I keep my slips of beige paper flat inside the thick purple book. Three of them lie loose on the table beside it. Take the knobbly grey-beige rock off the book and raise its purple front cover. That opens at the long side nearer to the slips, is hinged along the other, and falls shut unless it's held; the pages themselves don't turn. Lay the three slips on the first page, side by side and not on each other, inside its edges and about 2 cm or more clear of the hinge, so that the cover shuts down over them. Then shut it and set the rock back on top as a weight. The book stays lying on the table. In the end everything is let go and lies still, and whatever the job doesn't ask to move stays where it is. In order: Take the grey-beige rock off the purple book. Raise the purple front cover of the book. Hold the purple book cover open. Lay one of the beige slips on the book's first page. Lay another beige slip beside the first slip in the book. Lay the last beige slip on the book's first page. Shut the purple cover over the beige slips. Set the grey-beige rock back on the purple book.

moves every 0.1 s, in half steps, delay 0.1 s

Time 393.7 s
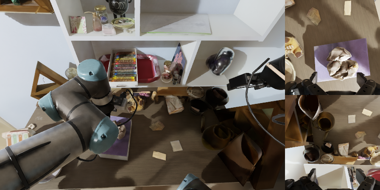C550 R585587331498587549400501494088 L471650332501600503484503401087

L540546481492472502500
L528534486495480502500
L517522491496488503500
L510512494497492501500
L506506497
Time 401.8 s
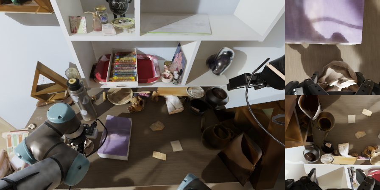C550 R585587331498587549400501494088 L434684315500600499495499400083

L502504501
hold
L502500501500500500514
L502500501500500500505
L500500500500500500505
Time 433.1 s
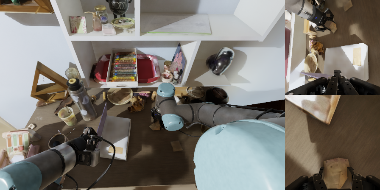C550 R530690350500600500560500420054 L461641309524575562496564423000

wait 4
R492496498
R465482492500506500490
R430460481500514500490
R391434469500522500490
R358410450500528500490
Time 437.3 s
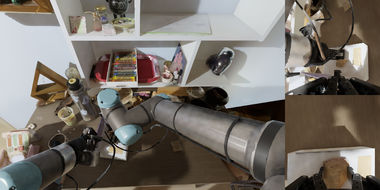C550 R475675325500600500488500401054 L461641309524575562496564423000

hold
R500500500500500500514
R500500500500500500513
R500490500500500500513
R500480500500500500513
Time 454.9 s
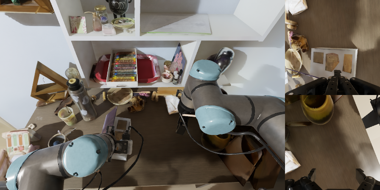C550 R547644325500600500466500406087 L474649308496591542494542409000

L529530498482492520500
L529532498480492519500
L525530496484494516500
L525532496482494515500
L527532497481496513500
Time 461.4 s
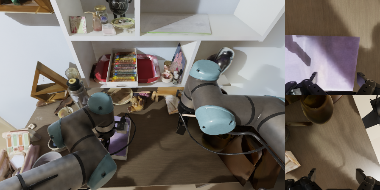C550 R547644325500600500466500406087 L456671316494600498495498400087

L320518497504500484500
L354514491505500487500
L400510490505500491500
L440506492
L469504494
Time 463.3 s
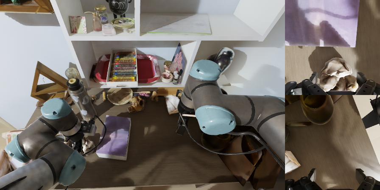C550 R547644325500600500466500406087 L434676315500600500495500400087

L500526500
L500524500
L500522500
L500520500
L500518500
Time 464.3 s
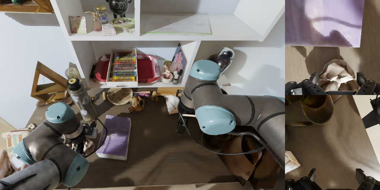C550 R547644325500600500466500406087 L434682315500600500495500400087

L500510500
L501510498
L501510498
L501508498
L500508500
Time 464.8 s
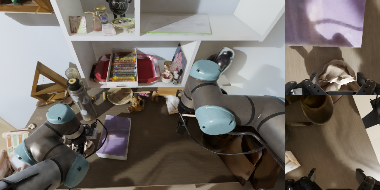C550 R547644325500600500466500406087 L434684315500600500495500400087

L500508500
L500508500
L500508500
L500508500
L500508500
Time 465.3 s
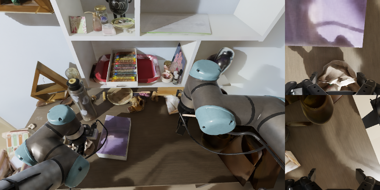C550 R547644325500600500466500406087 L434685315500600500495500400087

L500506500
hold
hold
hold
L500498500500500500460
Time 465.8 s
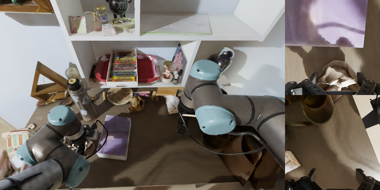C550 R547644325500600500466500406087 L434686315500600500495500400087

L500494500500500500460
L500494500500500500460
L500492500
L500482500500500500460
L501474503500500500460
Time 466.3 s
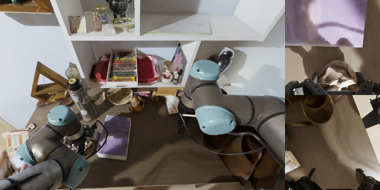C550 R547644325500600500466500406087 L434685315500600500495500400083

L501476503500500500460
L501482503
L501488503
L501492503
L501494503
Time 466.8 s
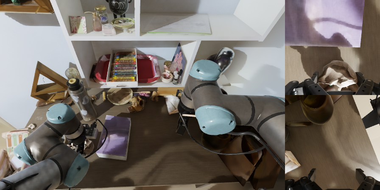C550 R547644325500600500466500406087 L434683315500600500495500400083

L502496501
hold
hold
L503486504
L509454508
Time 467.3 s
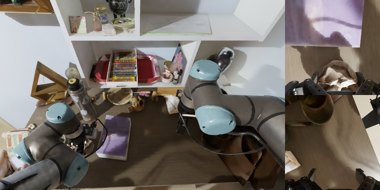C550 R547644325500600500466500406087 L434682315500600500495500400083

L516412512
L521374512
L519354506
L516368500
L509404496
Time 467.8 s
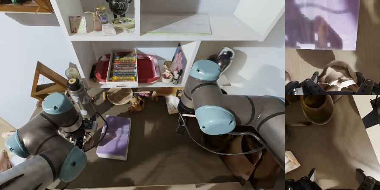C550 R547644325500600500466500406087 L437665316500600500495500400083

L505442496
L502470497
L501486498
L500494500
hold
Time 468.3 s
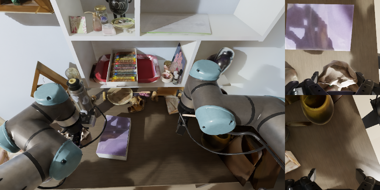C550 R547644325500600500466500406087 L437659316500600500495500400083

hold
L543506522
L637520563
L739544593
L720542583
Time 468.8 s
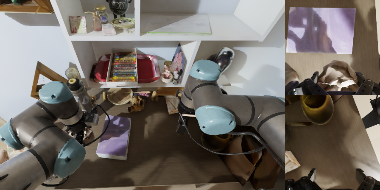C550 R547644325500600500466500406087 L450661322500600500495500400083

L720548569
L652538540
L599526524
L555516513
L527510506
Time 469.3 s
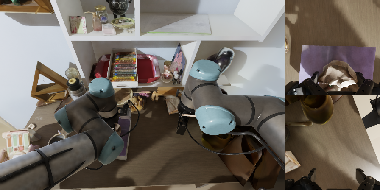C550 R547644325500600500466500406087 L472665329500600500495500400083

L512506502
L506504501
hold
hold
hold
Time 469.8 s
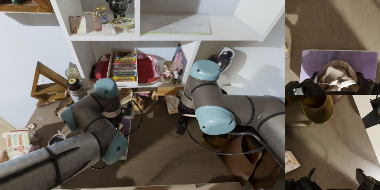C550 R547644325500600500466500406087 L474666329500600500495500400083

L497500501500500500514
L497500501500500500505
L497500501500500500505
L498500499500500500505
L498488499
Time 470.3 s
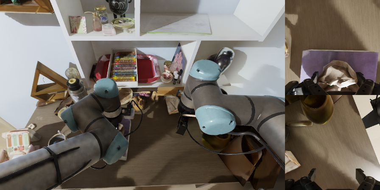C550 R547644325500600500466500406087 L474666329500600500495500400087

L498476499
L498466499
L498456499
L500462500
L500460500
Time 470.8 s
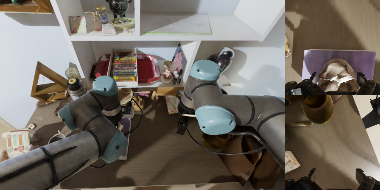C550 R547644325500600500466500406087 L474661329500600500495500400087

L500458500
L500456500
L501452498
L501460498
L501472498
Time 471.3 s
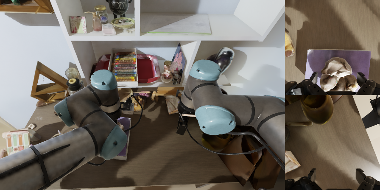C550 R547644325500600500466500406087 L474656329500600500495500400087

L501482498
L500490500
L500494500
hold
hold
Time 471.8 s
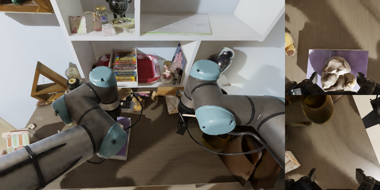C550 R547644325500600500466500406087 L474654329500600500495500400087

L483484490
L438448467
L381408430
L330380395
L353402406
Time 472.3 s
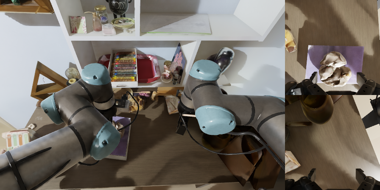C550 R547644325500600500466500406087 L462644323500600500495500400087

L347408393
L376432407
L409454430
L441472453
L468488475
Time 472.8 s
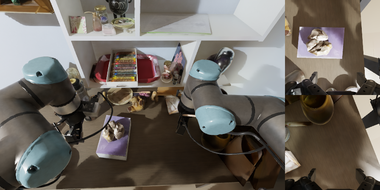C550 R547644325500600500466500406087 L445633310500600500495500400087

L485496487
L492500493
L497502498
hold
hold
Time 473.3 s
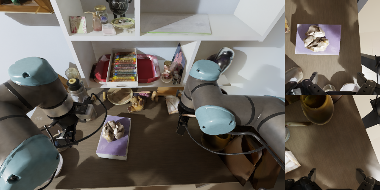C550 R547644325500600500466500406087 L444633309500600500495500400087

hold
hold
hold
hold
hold
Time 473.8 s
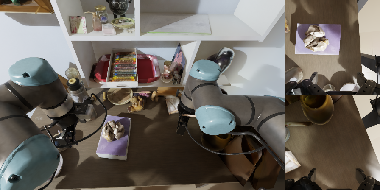C550 R547644325500600500466500406087 L444633309500600500495500400087

hold
hold
hold
hold
hold
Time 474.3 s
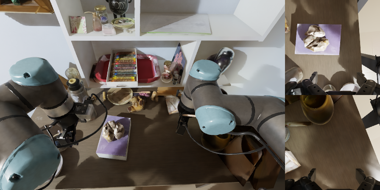C550 R547644325500600500466500406087 L444633309500600500495500400087

hold
hold
hold
hold
hold
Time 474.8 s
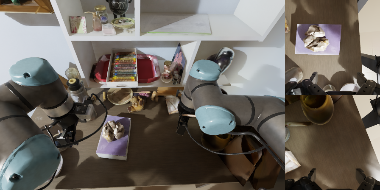C550 R547644325500600500466500406087 L444633309500600500495500400087

done
